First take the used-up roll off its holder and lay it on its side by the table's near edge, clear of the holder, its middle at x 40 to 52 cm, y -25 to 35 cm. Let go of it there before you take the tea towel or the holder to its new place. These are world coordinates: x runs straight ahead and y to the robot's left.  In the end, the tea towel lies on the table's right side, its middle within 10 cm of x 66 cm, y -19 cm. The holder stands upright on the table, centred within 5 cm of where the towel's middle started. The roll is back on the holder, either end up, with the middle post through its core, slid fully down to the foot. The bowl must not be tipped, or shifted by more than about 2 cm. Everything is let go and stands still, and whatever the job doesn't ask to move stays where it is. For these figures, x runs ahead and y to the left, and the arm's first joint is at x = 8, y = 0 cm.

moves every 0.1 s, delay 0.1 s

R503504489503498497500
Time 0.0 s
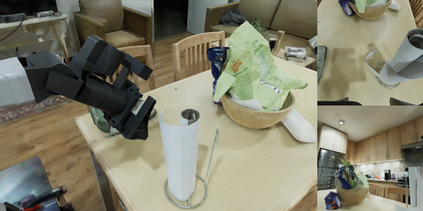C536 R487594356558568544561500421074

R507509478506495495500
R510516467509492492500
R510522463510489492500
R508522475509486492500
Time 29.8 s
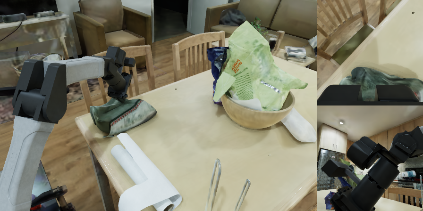C536 R464633441517578561596500472000

R500508494497501500500
R500507494497501500500
R500506494497501501500
R500506494497501501500
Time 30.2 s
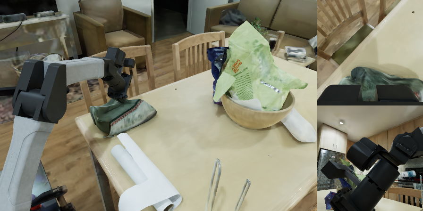C536 R464634441518577561596500472000

R500506495497500501500
R500506494497500501500
R500506495497500501500
R500506495497500501500
R499506495497500501500
R499506495497500501500
R499505495
R499505495
R499505495
R499505495
R498505495
R498505496
R498505496
R499505496
R499505496
R499504496
R498504496
R499504497
R499504497
R499504497
R499503497
R499503497
R499504497
R499503497
R499503497
R499503497
R499504497
R509503498499502500500
R519504499500504500500
R527503501500505500500
R536504501501507499500
R547504501503509498500
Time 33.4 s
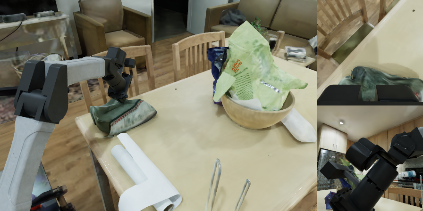C536 R464634441517579559596501471000

R556504501504510497500
R563504499505512496500
R567503498505513495500
R568504494505513494500
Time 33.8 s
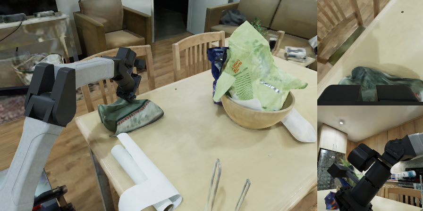C536 R473634441519578560594503466000

R570504493505514493500
R558504494505511493500
R559504490504512493500
R561504486503512493500
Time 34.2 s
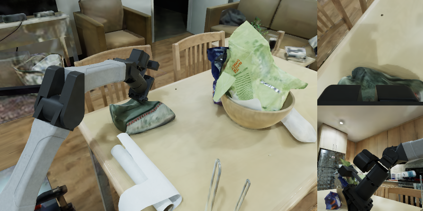C536 R486634439525576561591504458000

R555504487503511493500
R558504480501512494500
R560504474500513494500
R554504476500512495500
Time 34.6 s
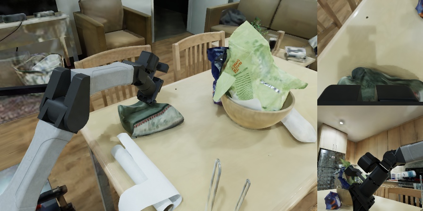C536 R495634435529575560588504452000

R555504471499513495500
R555504467498513496500
R549504470498512496500
R550504465497512497500
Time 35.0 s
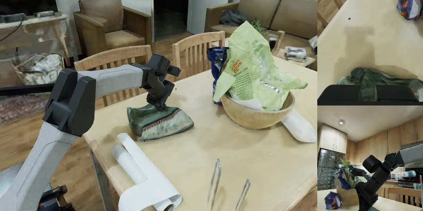C536 R505634429534575557584504445000

R551504460496513497500
R545504463496512497500
R546504459496512498500
R546503455495513498500
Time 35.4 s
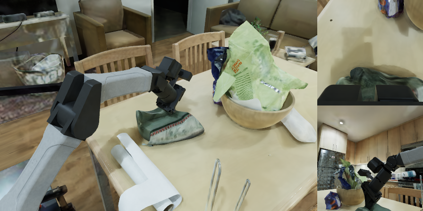C536 R514634422538575554579504439000

R541503458495512498500
R543503454495513498500
R545503451495513498500
R540503454495512498500
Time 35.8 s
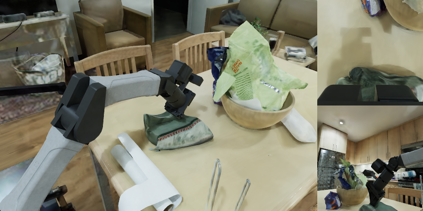C536 R522634415541576551574504433000

R542503450495513498500
R544503447494514498500
R539503451494513498500
R541503449495514497500
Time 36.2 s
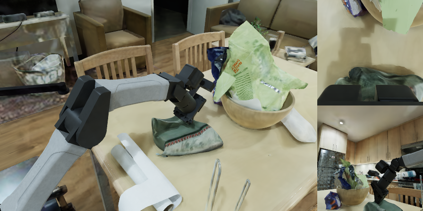C536 R530634406544576547569505428000

R543503448495514497500
R538503454496512497500
R540502451496513496500
R543502449497513496500
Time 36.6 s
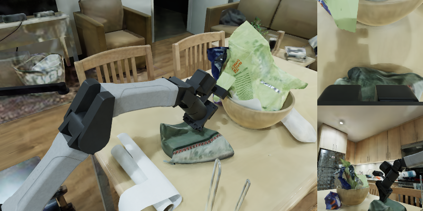C536 R537634397548577543563504422000

R537502457497511496500
R540502454497512495500
R543502452498513494500
R537502460498511494500
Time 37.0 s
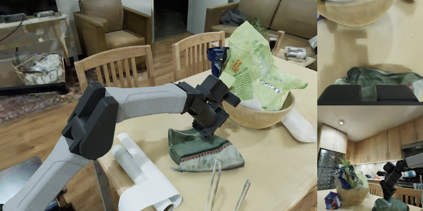C536 R544634387551577539557504418000

R540501459498511493500
R542501458499512492500
R543501458499512491500
R545500457500512491500
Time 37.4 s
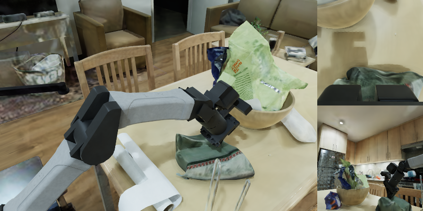C536 R550634379554576535551504414000

R545500458500512490500
R544499461500511490500
R542499464500510489500
R541498466500510489500
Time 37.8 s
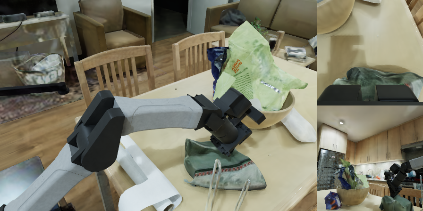C536 R556634370558575532544503410000

R537494471501508489500
R533489477501507489500
R530479482501506487500
R528470487502505486500
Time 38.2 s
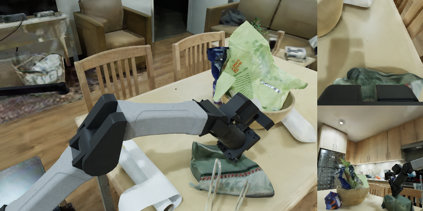C536 R560634366561573530541503409000

R527453489503505483500
R528437490505505480500
R527420490506505477500
R527421490506505477500
R527422491506504477500
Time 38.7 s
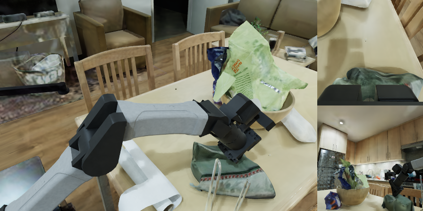C536 R561634364562573528539502408000

R527424495507503477500
R526424499507502477500
R525423501507501477500
R526423502508501477500
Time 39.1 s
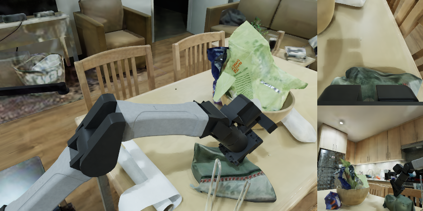C536 R561634362563574526537501407000

R526425503508501478500
R524430506508500479500
R522423509509499478500
R519429512509499479500
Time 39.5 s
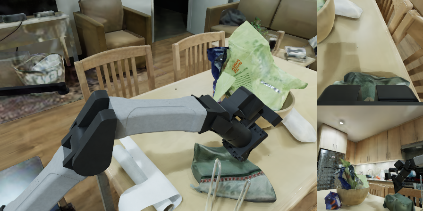C536 R563624360568568526536499407000

R516438511508499482500
R514457510506499486500
R512473509504499490500
R511482509504499492500
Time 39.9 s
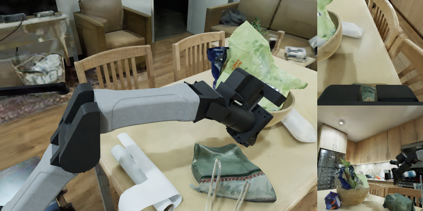C536 R565611360575559528536499407000

R510484509504499493500
R510484509504499493500
R510484509504499493500
R510484509503499493500
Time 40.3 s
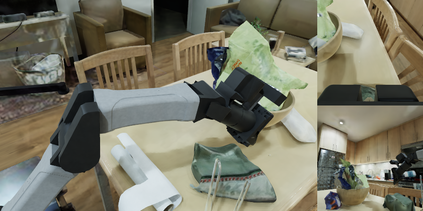C536 R565610360576558529536499407000

R508487508503499495500
R506492506502499496500
R503500503
R499507502
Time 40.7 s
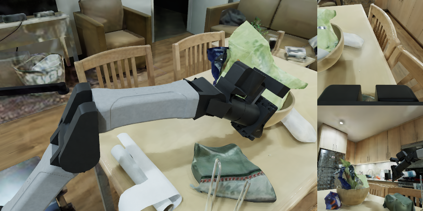C536 R568604362580552530536499407000

R498510500
R498510499499500503500
R498510499499500503500
R498509499499500503500
R497509500499500503500
R498509499
R498509499
R498509499
R498509500
R486505495
R474501489500500501500
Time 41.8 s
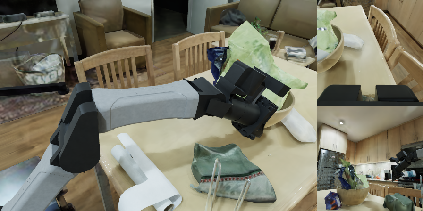C536 R568605362580552530536499407000

R462495485
R459472486503501494500
R473448492506501486500
R475441497507503482500
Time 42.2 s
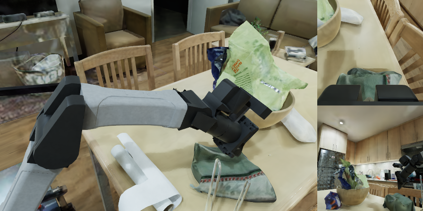C536 R554616356572564527536499407000

R473449502507505482500
R469464504506507486500
R466475506505510489500
R466479506506512489500
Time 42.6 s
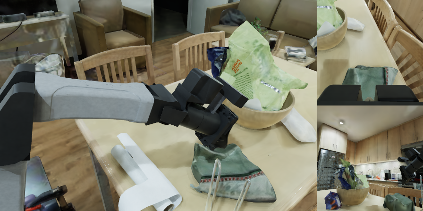C536 R543608356578557526534497406000

R464480504506514489500
R464478500506515488507
R465476496507516487507
R466476492507517487507
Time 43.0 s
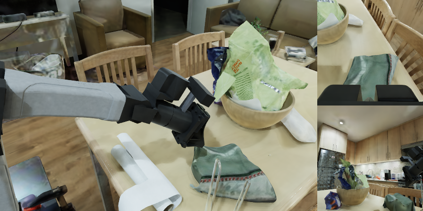C536 R528610358581555519526495404002

R469479482508516487512
R472481474508515487512
R474483469507514488506
R479483465507512488514
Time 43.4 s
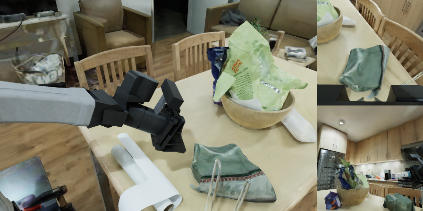C536 R516610353586550509515493401017

R484483464507509488516
R487485462507507489508
R489486460507506490515
R491487457506505490516
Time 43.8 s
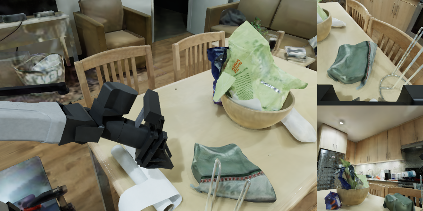C536 R508610342589545503507494400037

R491488461505503490508
R494489477504500491500
R496489483504498492513
R497490486503498493513
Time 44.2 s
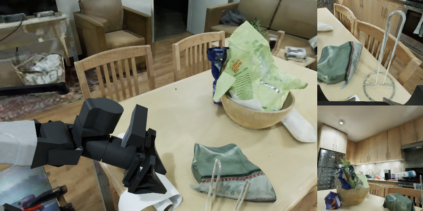C536 R504610329591541498500496400052

R496491483503499493506
R496491485503498493500
R496491489503498494500
R498491493502498494500
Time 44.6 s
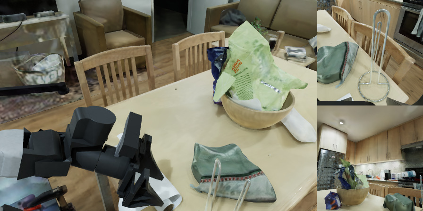C536 R502610323592540497498497400062

R498492495502498494505
R498494495502498495505
R498494493502498495500
R498492493502498494500
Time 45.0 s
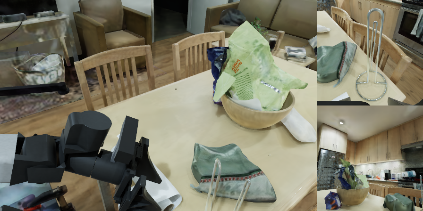C536 R501610320592539498499497400067

R498492494502498494500
R499492497502498495500
R500492500502498495500
R500492501502498495500
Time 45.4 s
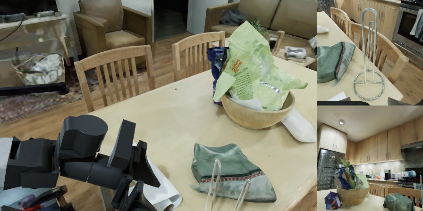C536 R501610318592538498499497400067

R500492501502499495500
R501492500502499495500
R501493500502499495500
R501493500501499495500
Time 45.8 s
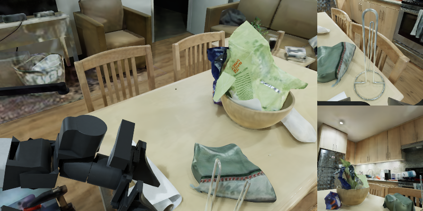C536 R500610318593538498499498400067

R501494501501499496500
R501496501
R501498501
hold
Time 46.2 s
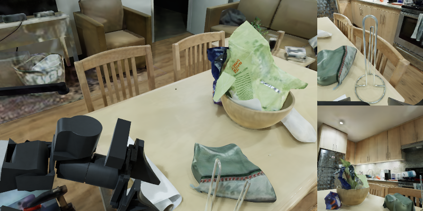C536 R501608318594534500500499400067

hold
R499502499
R499502499
hold
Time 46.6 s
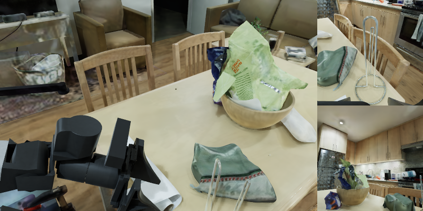C536 R501608319594533500500499400067

hold
hold
R515500500500501500500
R530500501500502499500
R529499502
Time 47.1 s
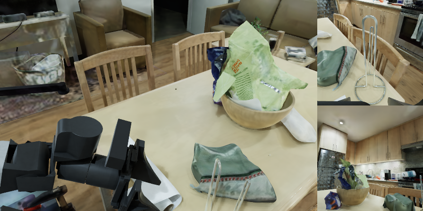C536 R502609318594534499499499400067

R537489505501501497500
R544477507502501492500
R550474506502501491500
R546479506502501492500
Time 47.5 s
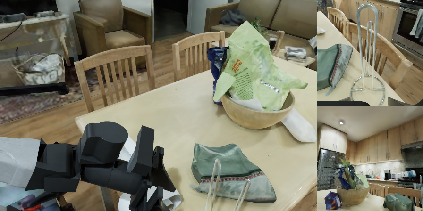C536 R511613317593537496497497400067

R539482505501501493500
R535483505501500494500
R530484505501500495500
R526485504501500495495
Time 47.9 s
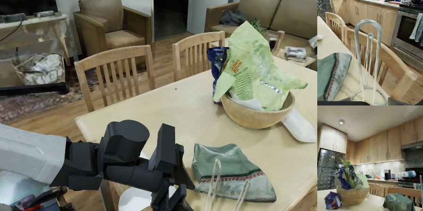C536 R521612318594535495496498400067

R523486504501500496495
R521488504501500497500
R520489503501500497500
R517490503501500497500
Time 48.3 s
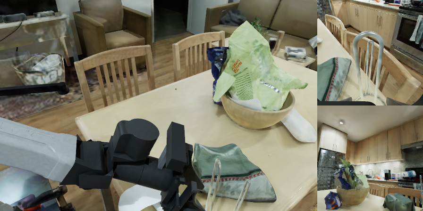C536 R525611318594533495495498400062

R517491503501500497495
R517491503501499498495
R516490503501499498492
R514490503501500497490
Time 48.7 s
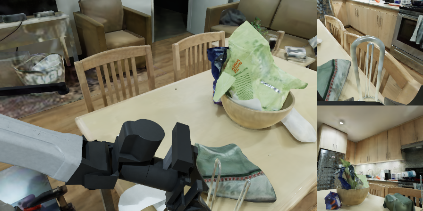C536 R528611318594533495495498400054

R511491504500500498495
R510493504500500498493
R510493504500500498490
R509492504500500498494
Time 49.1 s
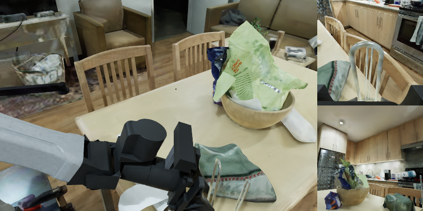C536 R529610318594533495496498400037

R508493503
R505494502
R502498501
hold
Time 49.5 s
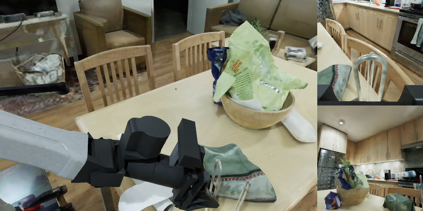C536 R531608318595531496496499400034

hold
R500501499500500500495
R500501499500500500495
R500501499500500500490
R499501500500500500490
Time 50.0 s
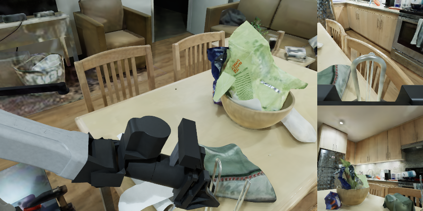C536 R531608318595531495496499400030

R499501500501500500495
R499501500500500500490
R499501500500500501495
R499501500500500501495
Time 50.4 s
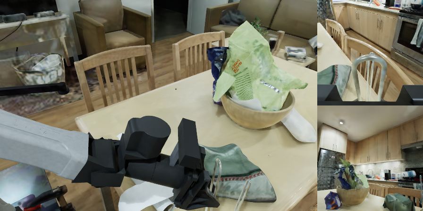C536 R531608318595531495496499400028

R499501500500500500495
R499501500501500500505
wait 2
R500488499
R502474499
R503457497
R505442496
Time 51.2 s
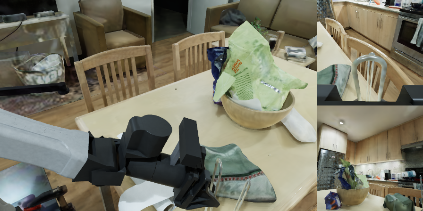C536 R531607318594533495496498400029

R505430496
R502426496501499497500
R492431509501496498500
R483436521500493498500
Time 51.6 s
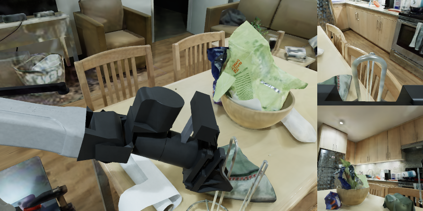C536 R535591318594533495495499400029

R475452532500490499500
R471463540500488500500
R471471541500488499500
R479475525500493499500
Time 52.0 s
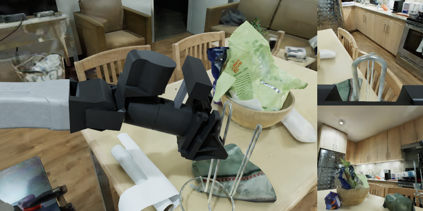C536 R531581328594533504505498400029

R479473524501493497500
R478468526502493496500
R476464533503491494500
R473462539503490493500
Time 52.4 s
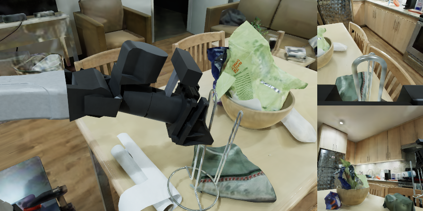C536 R526582338592537513515497401029

R472463537504491493500
R473465533504492494500
R481468518504496494500
R481469518504497494500
